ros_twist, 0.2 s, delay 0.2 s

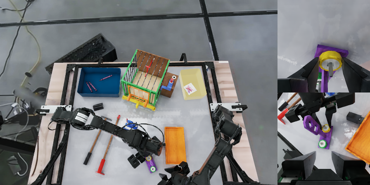R -298 -112 80, 29 57 -77, 53 -76 -36, 36. L -224 -41 23, -33 -25 -91, 62 -78 -1, 29. Camera -277 -1 1026, 40 1 -92, -1 -100 -1

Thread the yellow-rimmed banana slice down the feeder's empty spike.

right_twist: {linear: {x: 0.000, y: 0.000, z: 0.000}, angular: {x: 0.00, y: 0.00, z: 0.00}}
right_gripper: {position: 0.035}
left_twist: {linear: {x: 0.003, y: 0.008, z: -0.005}, angular: {x: 0.00, y: 0.00, z: 0.00}}
left_gripper: {position: 0.045}
